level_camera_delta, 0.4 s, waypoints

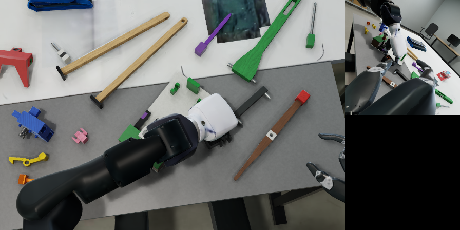R 260 840 168, -89 16 42, 29 -52 81, 50, tips 21 86 175, 22 153 191, 2 93 123, -16 98 125, -34 101 121. L 87 995 244, 0 100 -2, 89 1 46, 49, tips 12 84 171, 14 151 182, 20 94 118, 37 92 111, 53 94 119. Camera 1018, 0 96 27, 100 0 0

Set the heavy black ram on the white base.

R500500500500500500504t500501500i500500500r500500500 L503502501501500499451t500500500i500500500
